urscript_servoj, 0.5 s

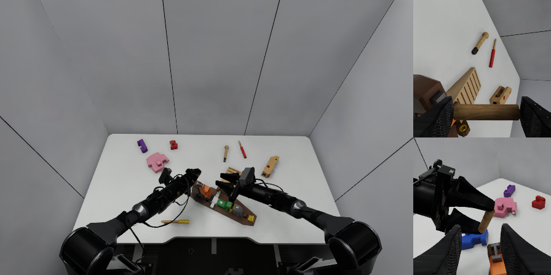R joints 29 88 -38 -53 -46 46, 291 -13 243, 44 88 -17, 86 -46 -20, 33. L joints -29 81 -36 20 -12 -96, 333 91 185, 70 -52 -49, 28 -42 86, 59. Camera -101 59 970, 63 -2 -77, 0 -100 2
servoj([0.4985, 1.5368, -0.6677, -0.9170, -0.8002, 0.7945]) # right
rq_move(171) # right
servoj([-0.5032, 1.4082, -0.6334, 0.3483, -0.2179, -1.6689]) # left
rq_move(104) # left

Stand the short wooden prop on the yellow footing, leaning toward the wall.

servoj([0.4971, 1.6906, -0.7447, -0.9917, -0.8703, 0.8688]) # right
rq_move(173) # right
servoj([-0.5219, 1.4005, -0.5628, 0.2877, -0.3870, -1.7012]) # left
rq_move(210) # left
